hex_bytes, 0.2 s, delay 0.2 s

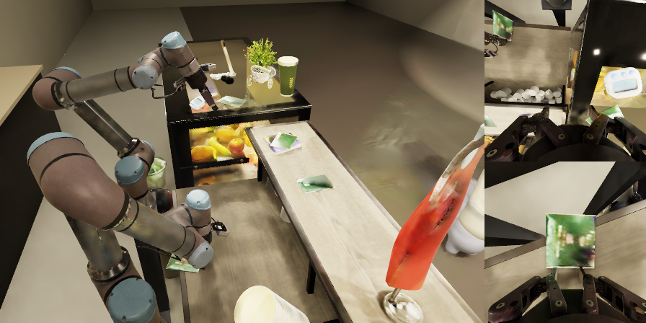R -134 1009 786, 1 100 0, 13 0 99, 50. L -112 595 1243, 45 88 13, -28 1 96, 88. Camera 1019, 0 58 82, 100 -1 0

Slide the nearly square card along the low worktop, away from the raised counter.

8157F97FE80080080B6F0800800800800800800000
